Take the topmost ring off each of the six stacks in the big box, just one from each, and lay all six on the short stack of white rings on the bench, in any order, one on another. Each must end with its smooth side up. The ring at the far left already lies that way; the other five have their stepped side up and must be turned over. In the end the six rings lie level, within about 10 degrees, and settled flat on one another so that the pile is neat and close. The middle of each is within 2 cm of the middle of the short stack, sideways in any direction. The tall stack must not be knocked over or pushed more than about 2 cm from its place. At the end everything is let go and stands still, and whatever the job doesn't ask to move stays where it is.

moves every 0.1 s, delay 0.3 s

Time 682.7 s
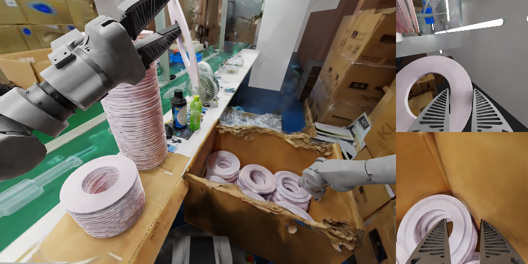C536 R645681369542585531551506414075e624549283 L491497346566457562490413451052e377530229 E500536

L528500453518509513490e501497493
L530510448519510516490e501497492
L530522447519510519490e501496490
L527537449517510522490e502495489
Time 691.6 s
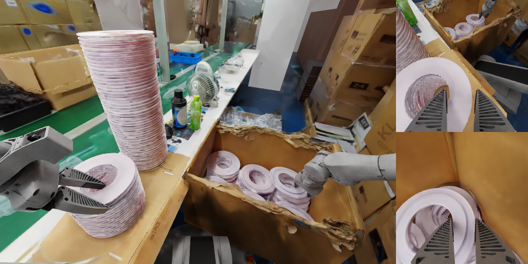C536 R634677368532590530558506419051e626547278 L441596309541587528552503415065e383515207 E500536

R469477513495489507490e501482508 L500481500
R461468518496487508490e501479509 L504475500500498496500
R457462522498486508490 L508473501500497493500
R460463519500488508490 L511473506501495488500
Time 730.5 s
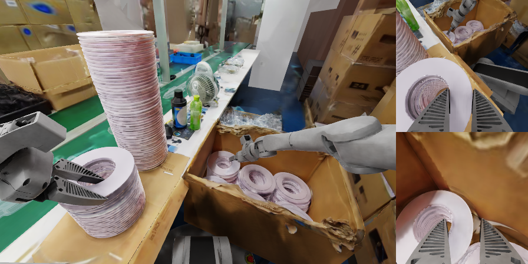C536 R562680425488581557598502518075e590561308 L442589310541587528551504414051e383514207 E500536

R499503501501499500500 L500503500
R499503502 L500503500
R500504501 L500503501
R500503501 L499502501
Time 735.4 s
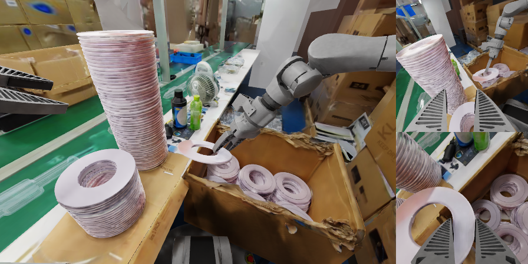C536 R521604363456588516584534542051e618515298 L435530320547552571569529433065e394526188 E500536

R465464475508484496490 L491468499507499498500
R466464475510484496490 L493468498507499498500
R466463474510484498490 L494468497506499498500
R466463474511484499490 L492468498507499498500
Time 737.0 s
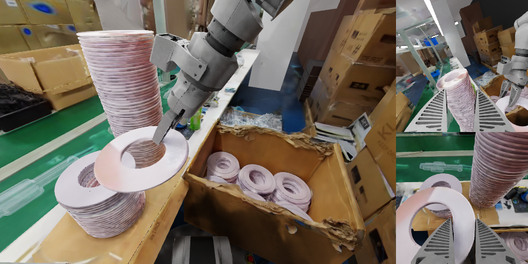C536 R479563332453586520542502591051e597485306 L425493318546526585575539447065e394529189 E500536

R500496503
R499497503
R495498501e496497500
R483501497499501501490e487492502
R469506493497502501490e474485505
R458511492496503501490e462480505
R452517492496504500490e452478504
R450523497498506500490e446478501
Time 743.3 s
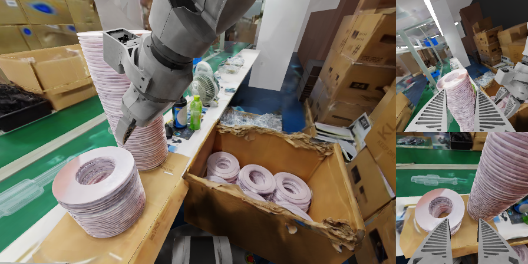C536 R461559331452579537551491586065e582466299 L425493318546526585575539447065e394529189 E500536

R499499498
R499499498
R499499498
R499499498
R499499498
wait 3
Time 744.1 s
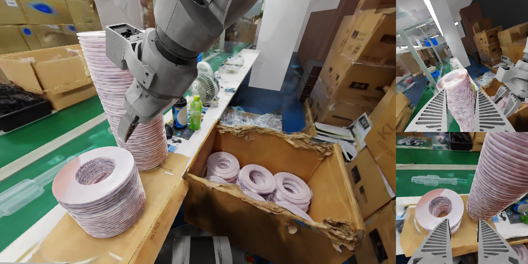C536 R462558331452579537551491586065e583466298 L425493318546526585575539447065e394529189 E500536

hold
hold
hold
hold
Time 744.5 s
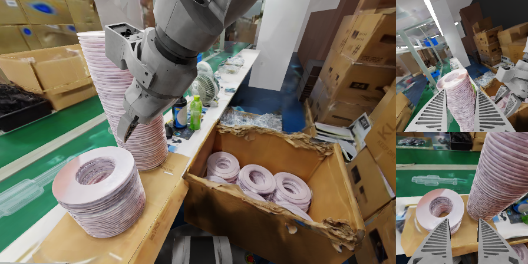C536 R462558331452579537551491586065e583466298 L425493318546526585575539447065e394529189 E500536

hold
hold
hold
hold
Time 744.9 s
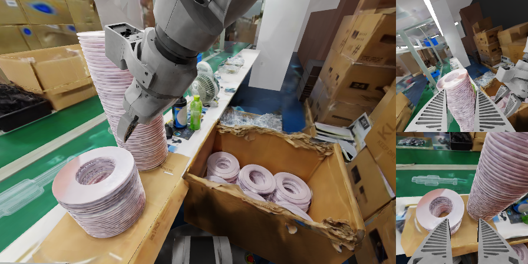C536 R462558331452579537551491586065e583466298 L425493318546526585575539447065e394529189 E500536

hold
hold
hold
hold
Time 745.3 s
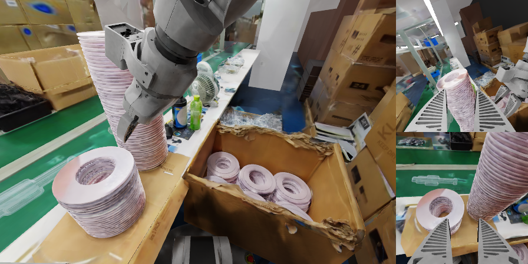C536 R462558331452579537551491586065e583466298 L425493318546526585575539447065e394529189 E500536

done
